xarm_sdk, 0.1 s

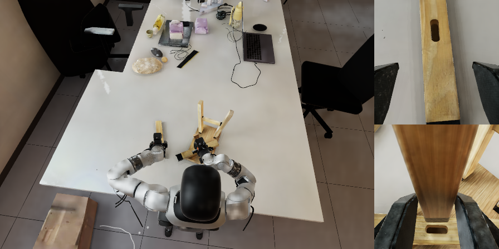R 314 5 133, 80 32 -51, 47 -87 18, 26. L 324 204 71, 69 12 -71, 17 -98 0, 54. Camera -146 40 1057, 52 3 -86, 9 -100 3
right.set_servo_cartesian([314.3, 4.6, 133.0, 160.3, -57.0, 45.1])
right.set_gripper_position(279)
left.set_servo_cartesian([323.8, 203.6, 71.1, -179.9, -44.8, 9.9])
left.set_gripper_position(585)

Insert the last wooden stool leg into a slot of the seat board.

right.set_servo_cartesian([313.3, 3.8, 129.3, 160.2, -57.1, 45.0])
right.set_gripper_position(0)
left.set_servo_cartesian([343.8, 206.0, 53.8, -180.1, -44.8, 12.0])
left.set_gripper_position(595)
